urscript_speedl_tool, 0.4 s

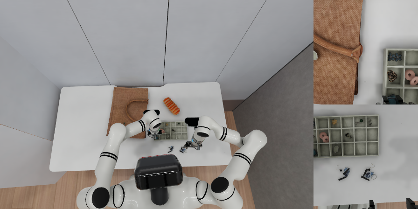R 208 1122 153, 1 99 -11, 100 0 4, 59. L -12 1244 250, 0 100 -2, 100 0 6, 16. Camera 1303, 0 94 35, 100 0 0

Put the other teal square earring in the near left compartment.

speedl(in_tool([0.000, 0.000, 0.000, 0.00, 0.00, 0.00]), a=5) # right
rq_move(0) # right
speedl(in_tool([-0.002, 0.014, 0.029, 0.01, 0.03, 0.01]), a=5) # left
rq_move(255) # left
